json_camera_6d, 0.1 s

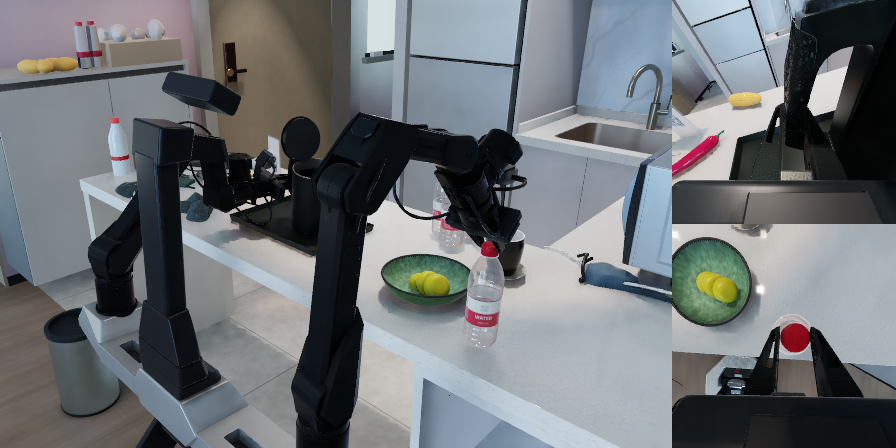R 271 37 1025, 40 56 72, 74 26 -61, 30. L -121 -128 1662, 79 -25 55, 59 53 -61, 17. Camera 644, 0 -92 -38
{"right": {"position": [0.271, 0.037, 1.025], "rotation": [0.533, -0.786, 0.311, 0.744, 0.261, -0.614], "gripper": 0.030}, "left": {"position": [-0.121, -0.128, 1.662], "rotation": [0.144, -0.807, -0.572, 0.589, 0.535, -0.606], "gripper": 0.017}}

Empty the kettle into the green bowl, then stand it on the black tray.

{"right": {"position": [0.271, 0.037, 1.025], "rotation": [0.533, -0.786, 0.313, 0.745, 0.261, -0.614], "gripper": 0.000}, "left": {"position": [-0.124, -0.098, 1.676], "rotation": [0.162, -0.848, -0.506, 0.585, 0.495, -0.643], "gripper": 0.000}}
